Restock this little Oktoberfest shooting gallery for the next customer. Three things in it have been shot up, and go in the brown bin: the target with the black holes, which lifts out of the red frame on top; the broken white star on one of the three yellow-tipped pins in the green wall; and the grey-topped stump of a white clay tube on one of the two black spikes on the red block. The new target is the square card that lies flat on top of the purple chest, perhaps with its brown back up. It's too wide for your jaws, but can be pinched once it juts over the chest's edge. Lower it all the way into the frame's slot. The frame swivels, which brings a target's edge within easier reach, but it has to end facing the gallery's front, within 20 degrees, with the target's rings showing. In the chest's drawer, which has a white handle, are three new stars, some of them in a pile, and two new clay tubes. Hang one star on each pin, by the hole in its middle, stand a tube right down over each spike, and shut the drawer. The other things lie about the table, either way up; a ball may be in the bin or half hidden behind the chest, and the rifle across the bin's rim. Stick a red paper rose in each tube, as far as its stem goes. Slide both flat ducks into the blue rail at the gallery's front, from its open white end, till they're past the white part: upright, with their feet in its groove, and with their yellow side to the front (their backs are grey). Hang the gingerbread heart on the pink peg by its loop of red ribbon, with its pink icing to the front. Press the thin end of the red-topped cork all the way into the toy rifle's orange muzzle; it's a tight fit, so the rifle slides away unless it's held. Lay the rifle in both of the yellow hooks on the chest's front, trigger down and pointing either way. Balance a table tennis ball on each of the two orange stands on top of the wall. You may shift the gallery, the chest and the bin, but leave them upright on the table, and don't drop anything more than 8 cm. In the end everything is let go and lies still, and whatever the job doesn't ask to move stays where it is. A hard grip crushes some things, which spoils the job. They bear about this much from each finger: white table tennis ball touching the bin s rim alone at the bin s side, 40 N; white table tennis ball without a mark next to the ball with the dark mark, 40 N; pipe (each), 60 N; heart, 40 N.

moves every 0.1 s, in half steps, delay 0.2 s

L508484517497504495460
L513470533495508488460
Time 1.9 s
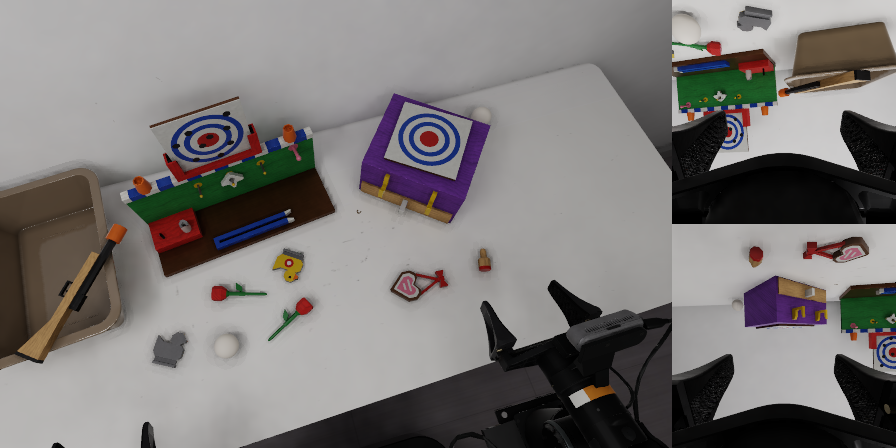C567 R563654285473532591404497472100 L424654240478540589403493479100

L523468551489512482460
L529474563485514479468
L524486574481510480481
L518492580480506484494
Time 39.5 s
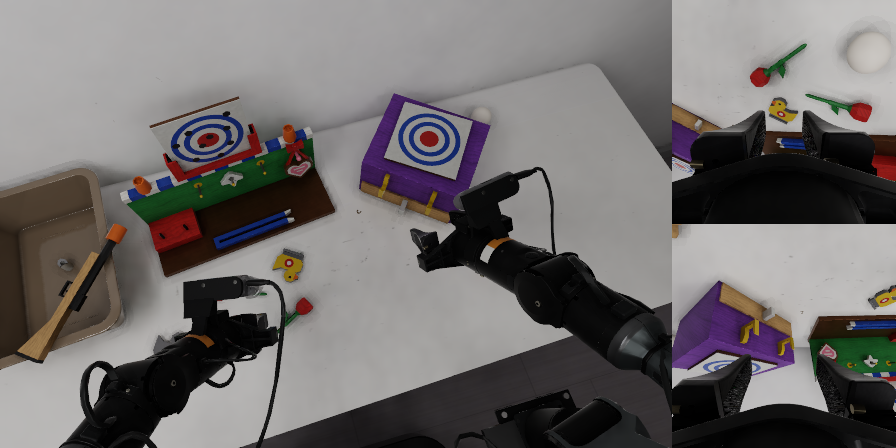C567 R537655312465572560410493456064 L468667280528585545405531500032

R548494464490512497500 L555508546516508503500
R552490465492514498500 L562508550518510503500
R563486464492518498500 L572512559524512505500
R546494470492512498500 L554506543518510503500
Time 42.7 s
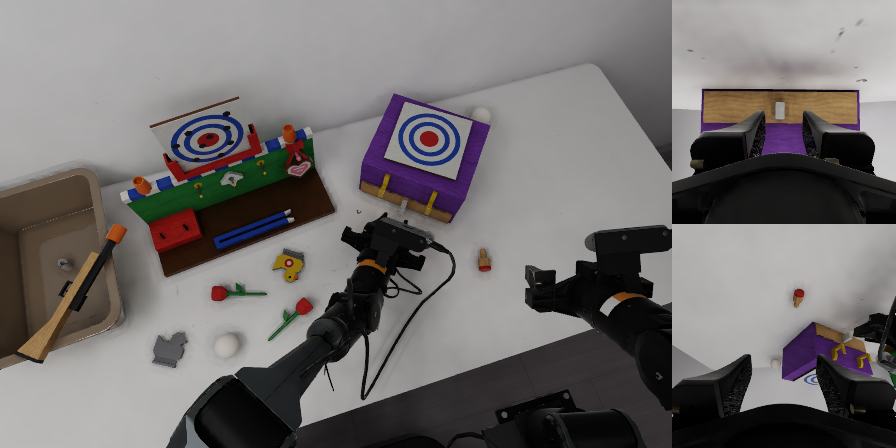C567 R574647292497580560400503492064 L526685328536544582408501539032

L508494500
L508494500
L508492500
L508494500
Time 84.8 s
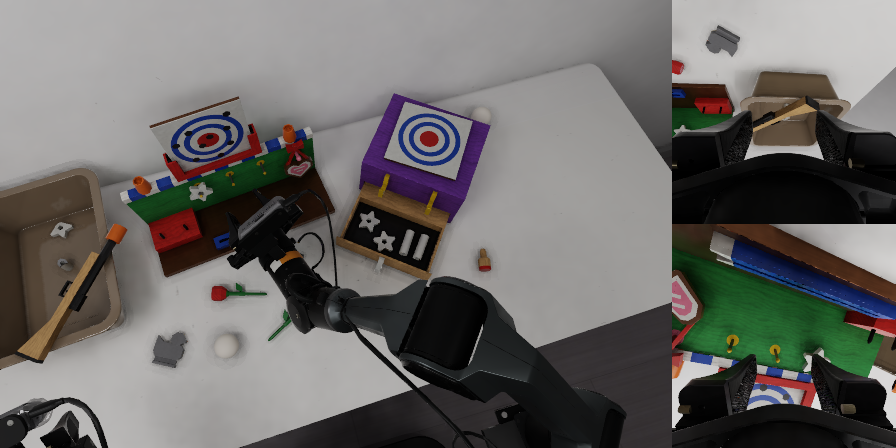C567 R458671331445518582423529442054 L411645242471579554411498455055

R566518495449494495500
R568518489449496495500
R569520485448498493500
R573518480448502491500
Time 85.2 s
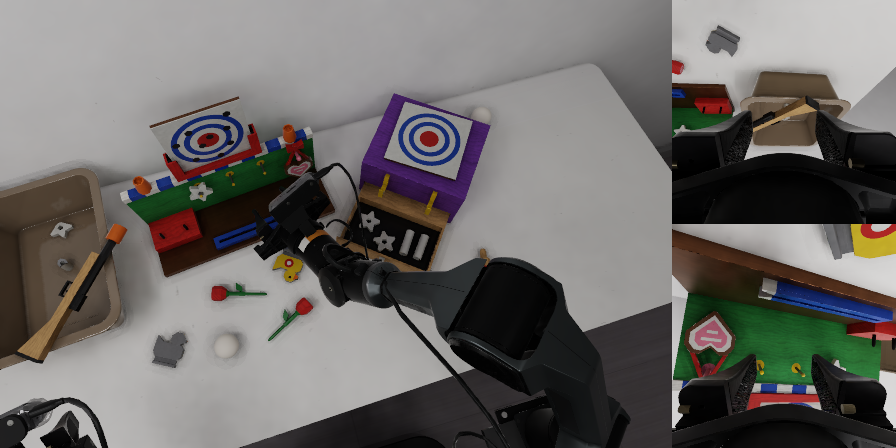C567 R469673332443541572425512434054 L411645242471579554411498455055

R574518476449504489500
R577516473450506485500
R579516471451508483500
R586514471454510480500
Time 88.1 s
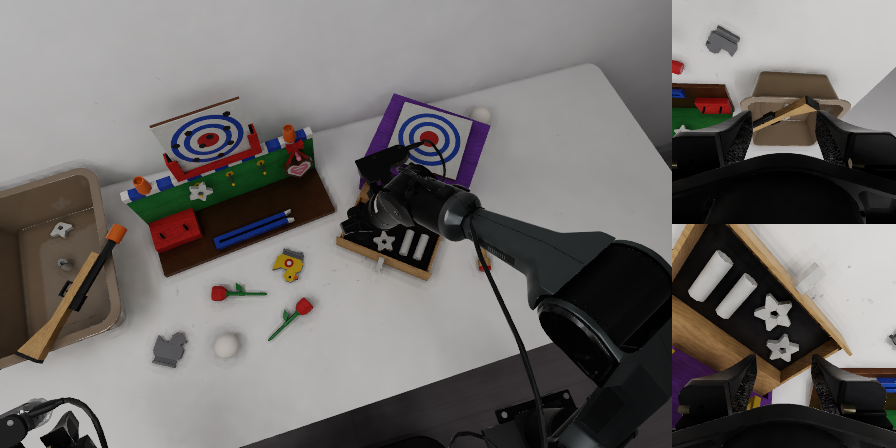C567 R515681327488596526408500460054 L411645242471579554411498455055

hold
hold
hold
R495512503500514500500
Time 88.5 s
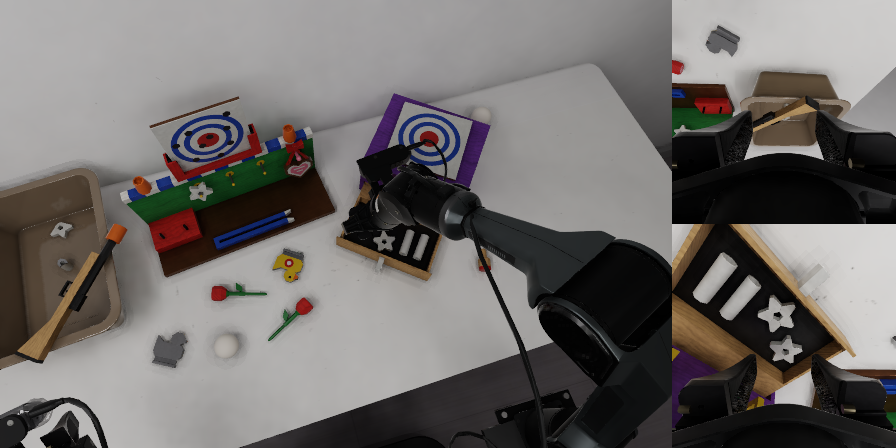C567 R516681327489596526408500460054 L411645242471579554411498455055

R490526505501528502500
R488534505501528502500
R484532504501520502500
R484526506501510502500
R484518506501506502500
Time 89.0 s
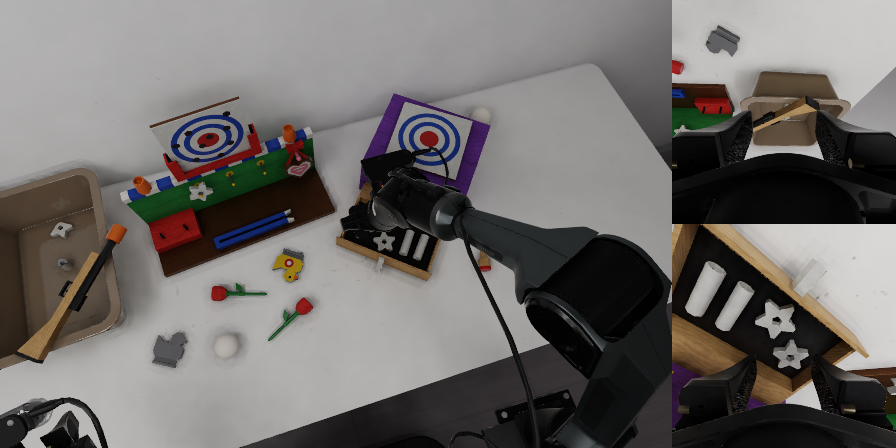C567 R517686328494596526403501474054 L411645242471579554411498455055

R486514506
R488512505
R488514505
R489514507
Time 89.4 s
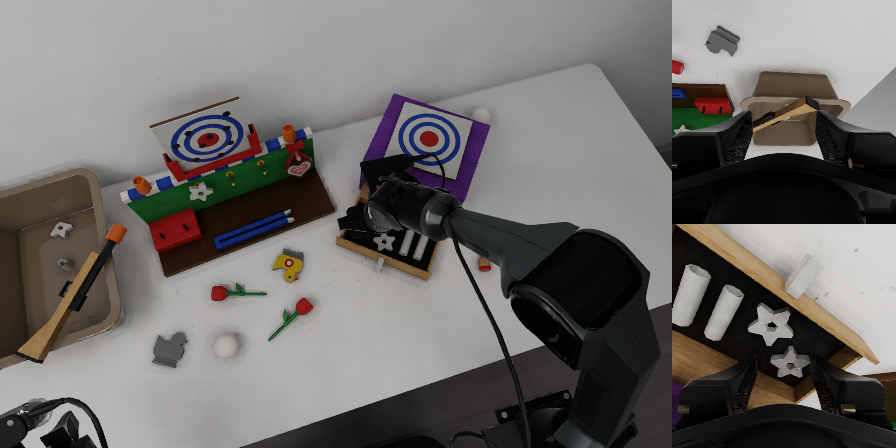C567 R516689328495596526402501478054 L411645242471579554411498455055

R490512505
R490504505
R491500503
R491498502
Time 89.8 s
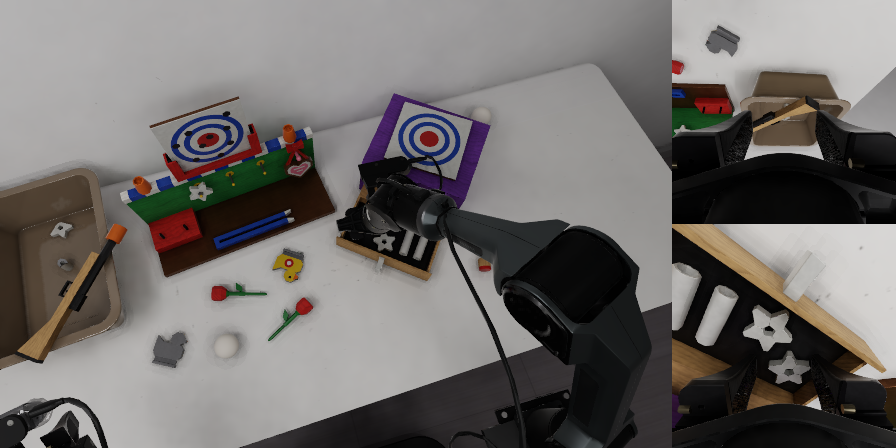C567 R516692329495596526402501478054 L411645242471579554411498455055

R491500502
R491500502
R494500500
hold
hold
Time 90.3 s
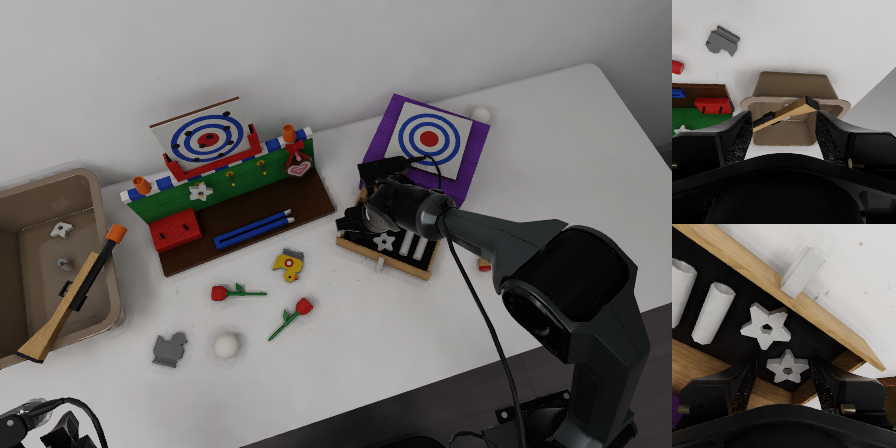C567 R515692329494596527403500478054 L411645242471579554411498455055

hold
R501500498500500500495
R501500498500500500495
R501500498500500500490
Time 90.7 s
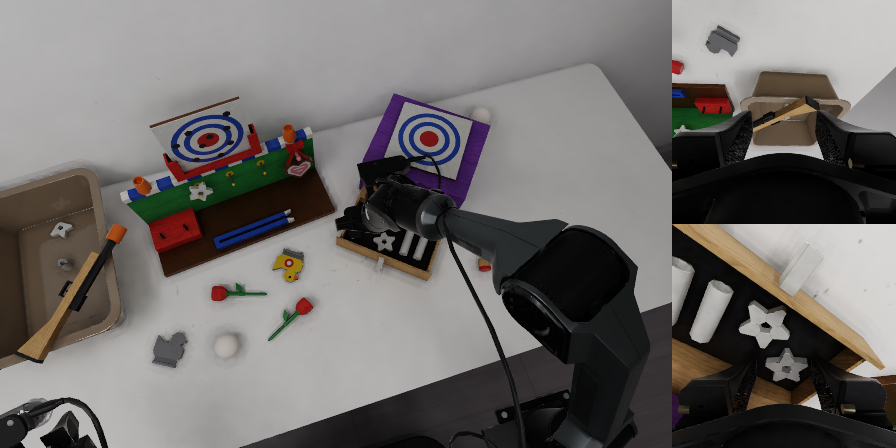C567 R515692330494596527403500478054 L411645242471579554411498455055

R501500498500500500490
R501500498500500500490
R501500498500500500490
R501500498500500500490
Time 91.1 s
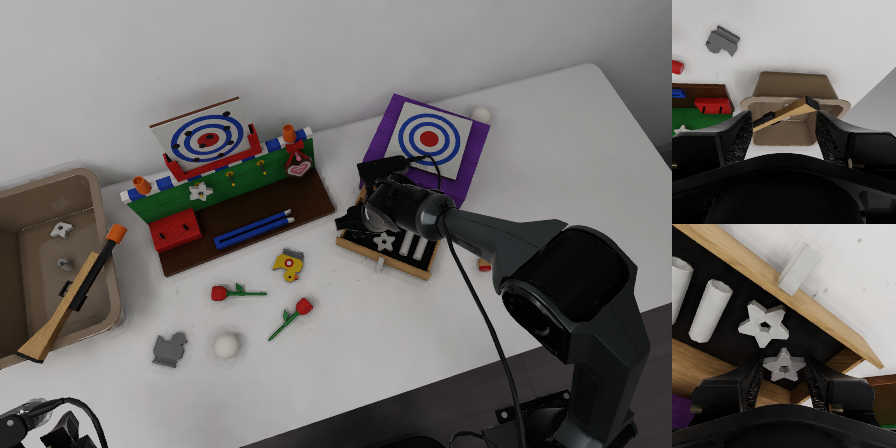C567 R515692330494596527403500478042 L411645242471579554411498455055

R501500498500500500495
R502500499500500500495
R501500498500500500495
R501500498500500500505
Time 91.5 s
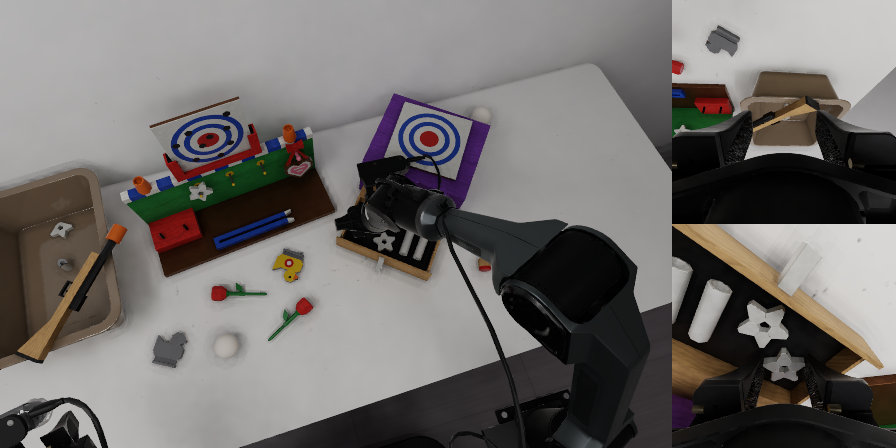C567 R515692330494596528403500478040 L411645242471579554411498455055

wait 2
R503474497
R503448497
R494424492499496504500
R480410490500490508500
R454432493507478519500
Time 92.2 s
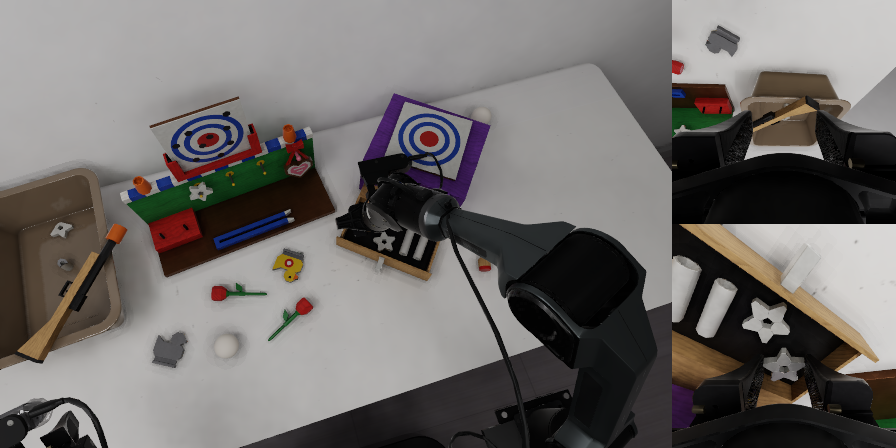C567 R515688329494596528403500477040 L411645242471579554411498455055

R437458496513470525500
R427480501521466527500
R425488505526464526500
R428486512531466524500
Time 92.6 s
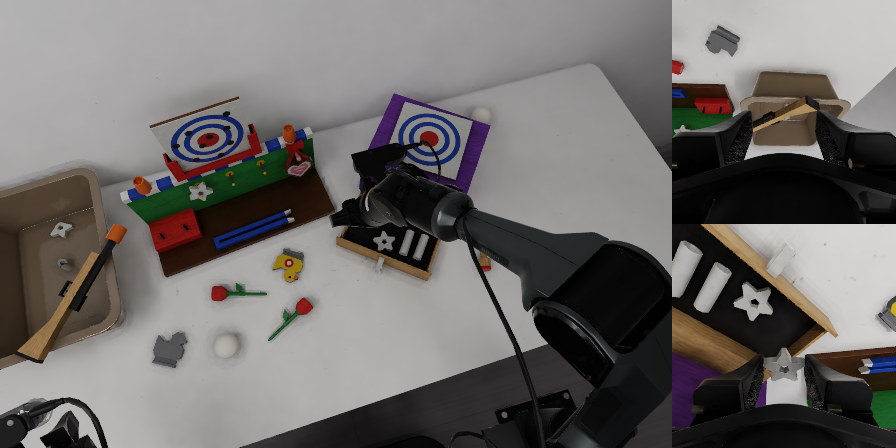C567 R511679328485595529405495469040 L411645242471579554411498455055

R428482518535466523500
R431480521538470520500
R433480522540472518500
R436482521542474514500
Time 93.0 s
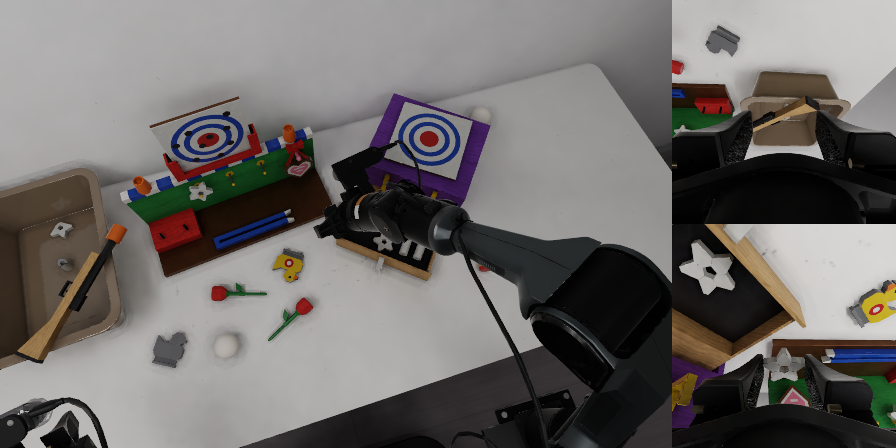C567 R500679329467587537415489449040 L411645242471579554411498455055

R439484522543476511500
R442482520543478509500
R444480519546480507500
R447478518548482506500
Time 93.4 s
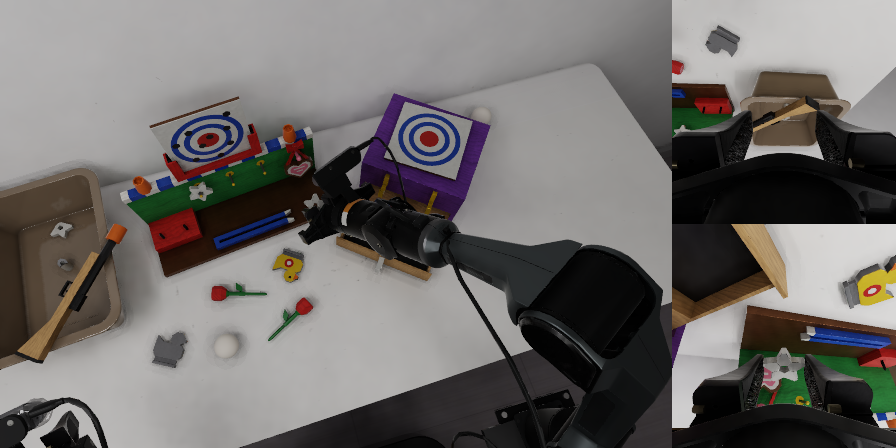C567 R488676332451572549426496433040 L411645242471579554411498455055

R449476516549484504500
R452474515549486502500
R453472511549488502500
R456470508549490502500
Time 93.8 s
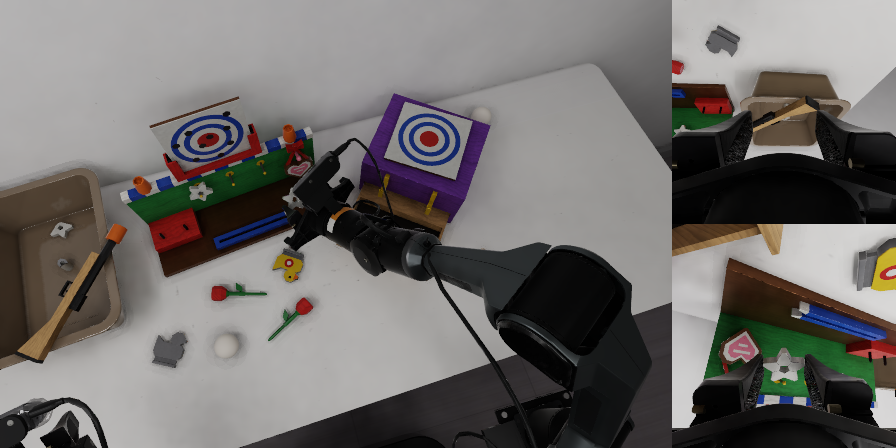C567 R479673333443556560435513425040 L411645242471579554411498455055

R457472506550492500500
R458472502551496498500
R459472498551498498500
R459468496552500499500
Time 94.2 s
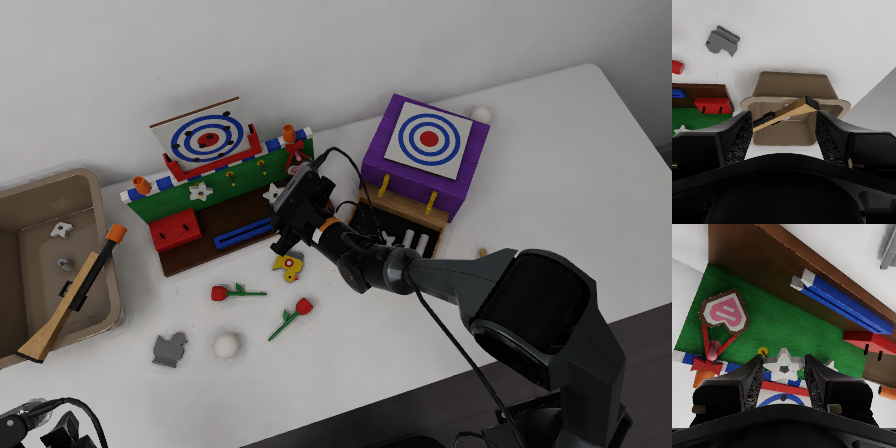C567 R472669334438541567440530426040 L411645242471579554411498455055

R459464496553502497500
R462466493553506497500
R464470487552510494500
R466484494548514493500
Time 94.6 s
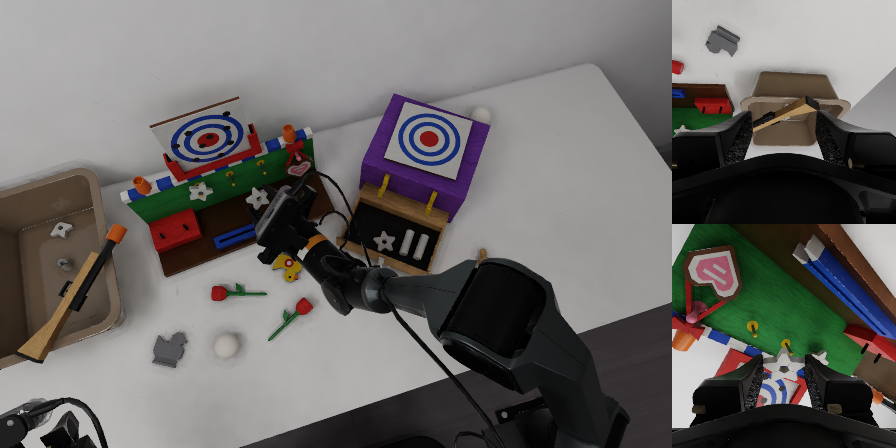C567 R465666331436521574444553436040 L411645242471579554411498455055

R470492502542516494500
R479496506531514495500
R487498515518510497500
R493496523508508500500
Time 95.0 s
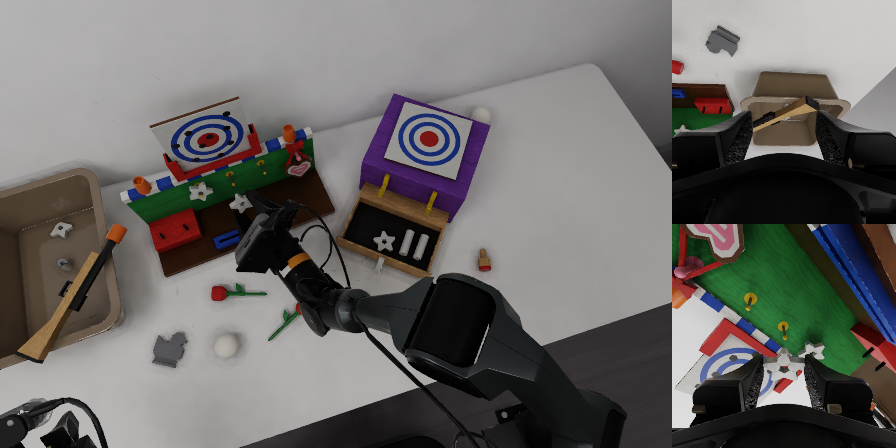C567 R459666328440505580445570454040 L411645242471579554411498455055

R495496525505506504500
R498498529503504503500
R498502529
R499502531
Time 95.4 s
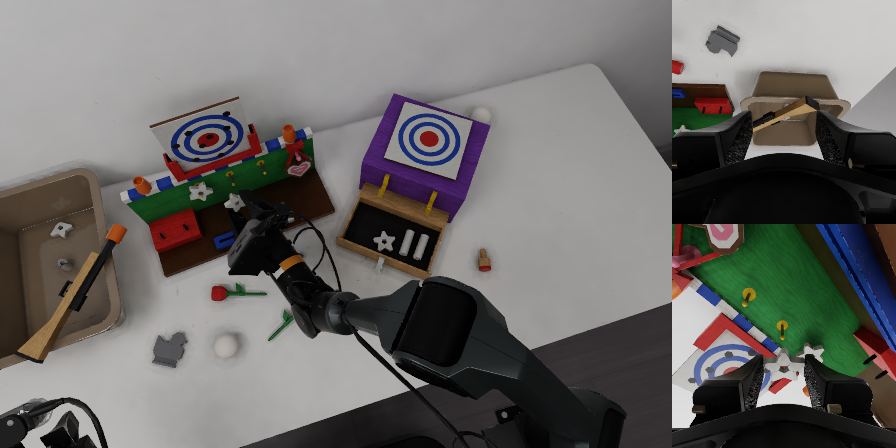C567 R457666329441502581446573458040 L411645242471579554411498455055

R499500525
R499498518
R498498514
R498498514
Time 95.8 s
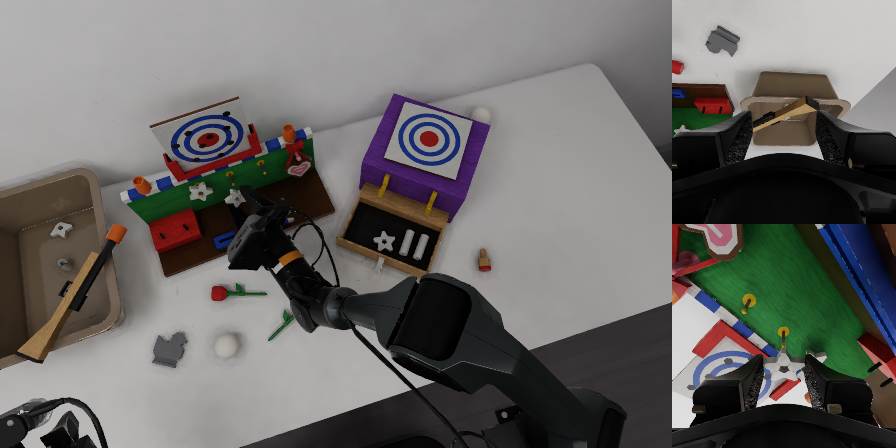C567 R457667332442501581445573459040 L411645242471579554411498455055

R500498513
R500496513
R501496511
R500498506
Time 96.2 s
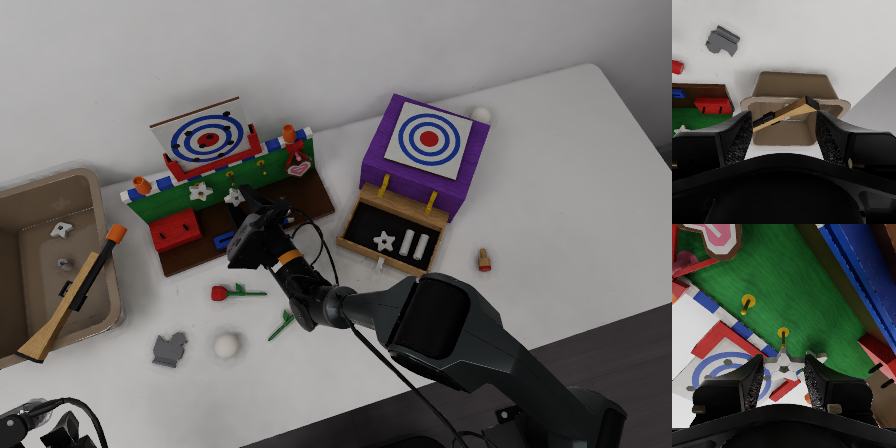C567 R456667332442501581445573459040 L411645242471579554411498455055

hold
hold
hold
hold
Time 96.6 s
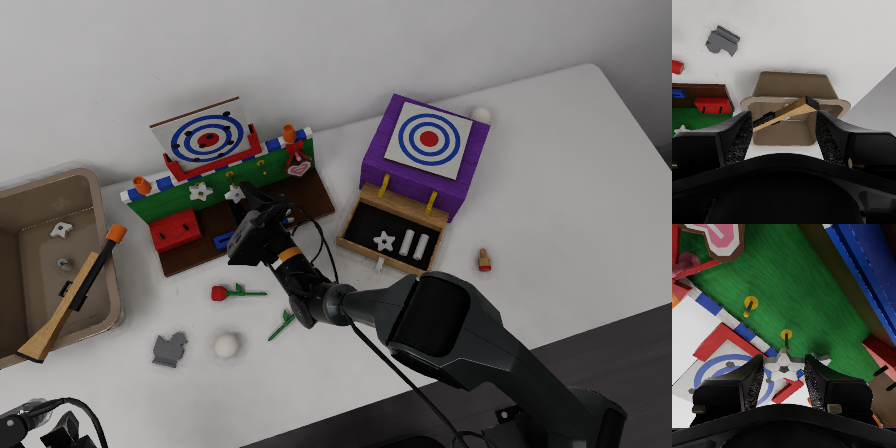C567 R456667333442501582444572460040 L411645242471579554411498455055

hold
R499500504
R496502507
R495504509
R497504512
R497506512
R497504512
R498504508
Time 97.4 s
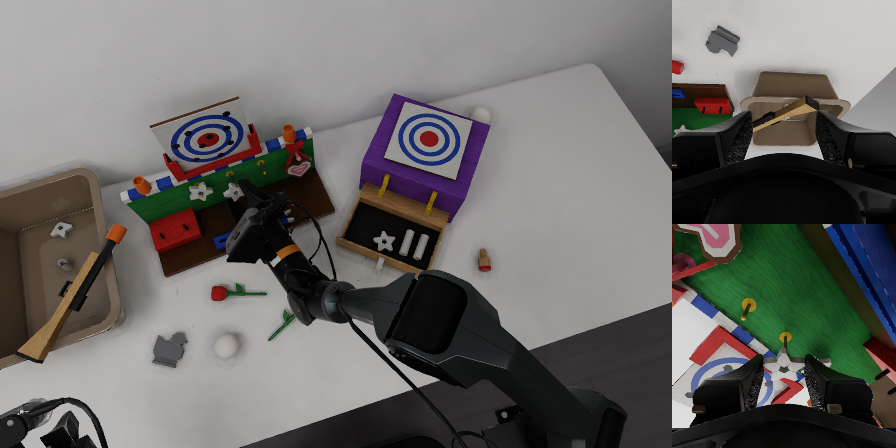C567 R456667335442501582444572460040 L411645242471579554411498455055

R499502504
hold
hold
hold
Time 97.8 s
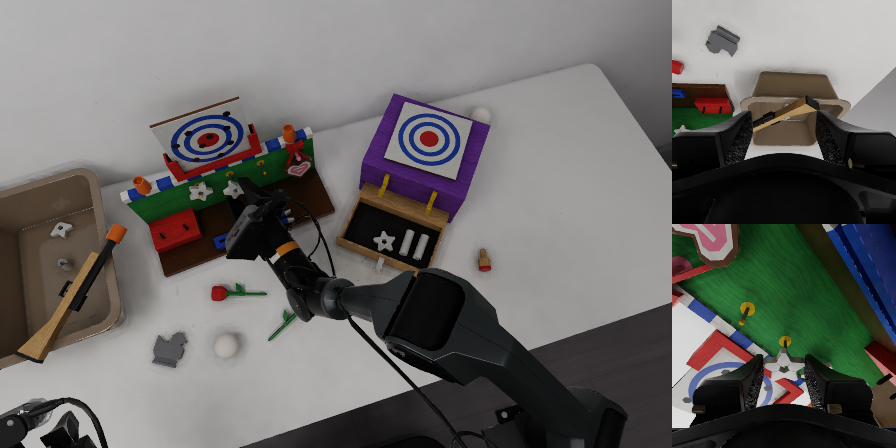C567 R455668336442501582444572460040 L411645242471579554411498455055

R499500502
R497502503
R496502505
R498502506
R499502504
R499502504
R499502504
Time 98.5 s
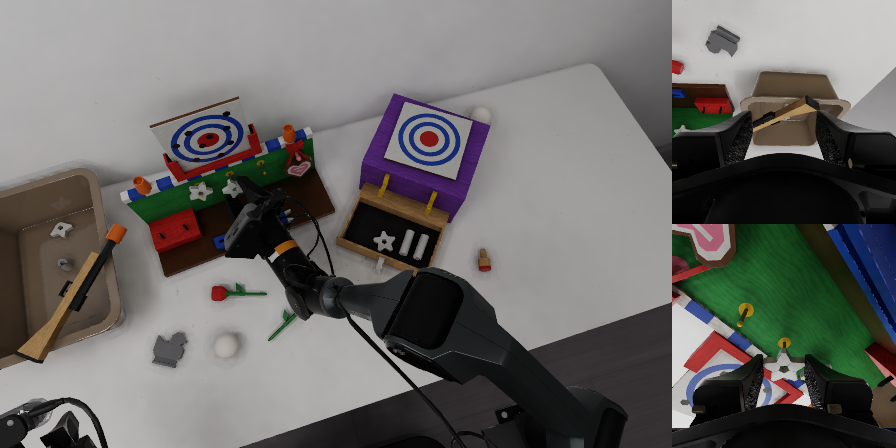C567 R455668337442501582444572460040 L411645242471579554411498455055

R498502506
R498500506
R498500506
R498500506
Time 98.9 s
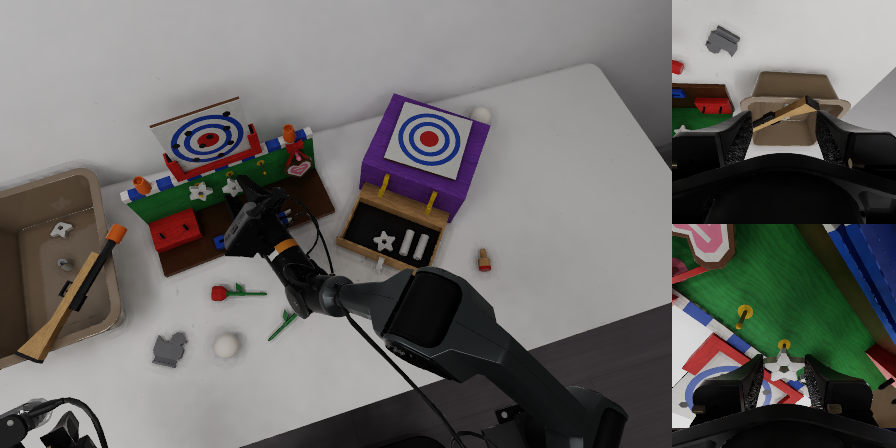C567 R454668338442501582444572460040 L411645242471579554411498455055

R498502508
R496502507
R496502507
R495502509
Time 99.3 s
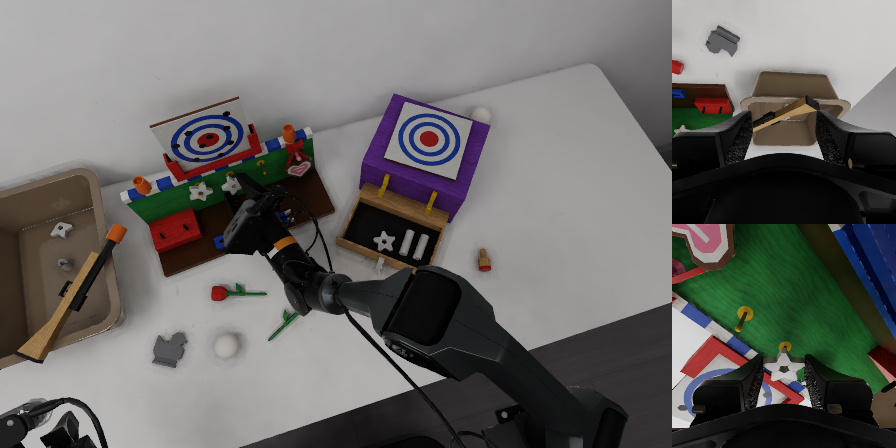C567 R454668339442501582444572460040 L411645242471579554411498455055

R497502510
R497502512
R498500508
hold
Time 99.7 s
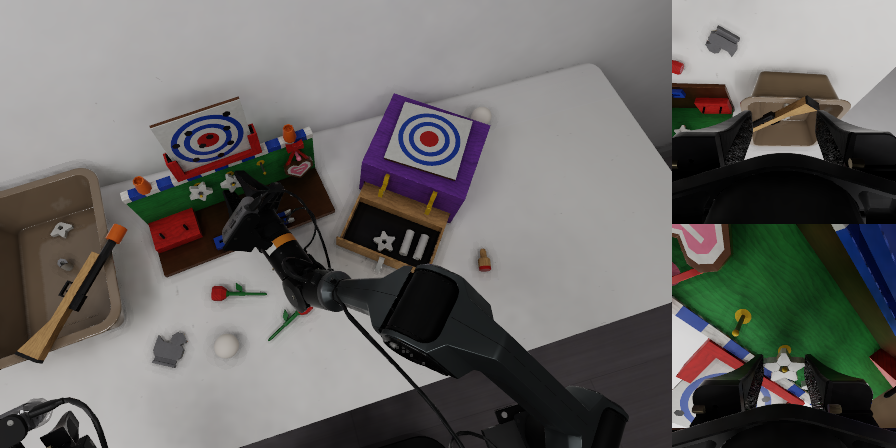C567 R453669340442501582444572460040 L411645242471579554411498455055

hold
hold
hold
R500500500500502500515
R500500500500500500515
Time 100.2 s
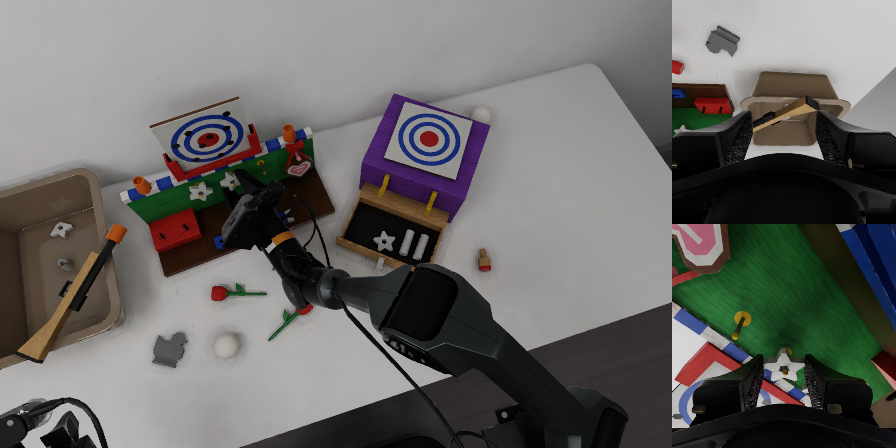C567 R453669341442501582444572460040 L411645242471579554411498455055

R500500500500500500509
hold
hold
hold
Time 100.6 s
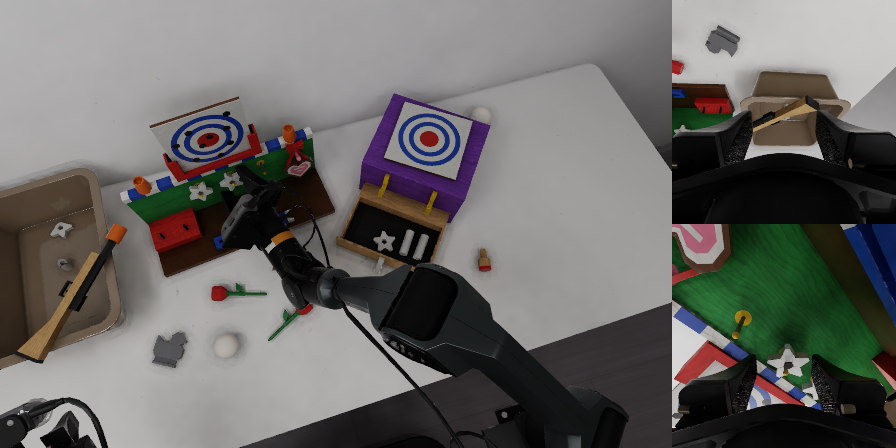C567 R453669341442501582444573460054 L411645242471579554411498455055

hold
hold
hold
hold
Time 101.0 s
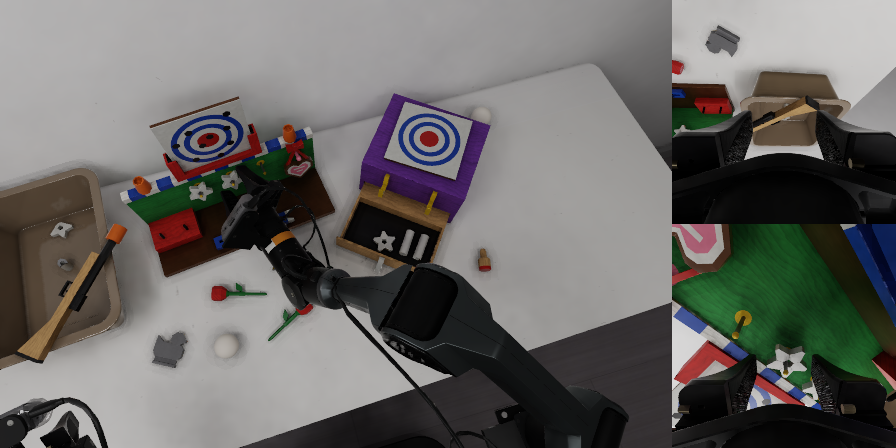C567 R453669341442501582444573460054 L411645242471579554411498455055

R513502477
R526502454
R537498440497496495500
R535486431498490491500
R522478452497484482500
R512478472497480474500
